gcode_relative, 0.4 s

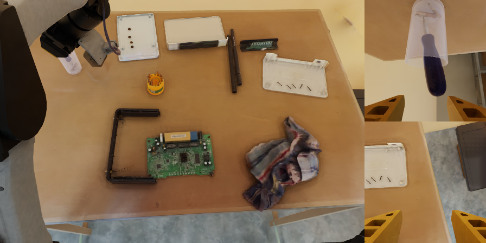R 349 -391 168, 35 -14 -93, -24 -97 5, 50. L 488 309 111, 26 67 -69, -94 34 -3, 41. Camera 43 53 562, 44 -4 -90, -5 -100 2

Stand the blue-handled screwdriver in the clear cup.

T1 G91 G1 X0.3 Y0.5 Z1.1 A-0.1 B-0.3 C0.4 S49.7
T2 G91 G1 X-6.2 Y-15.0 Z23.5 A0.1 B0.4 C-0.1 S41.6
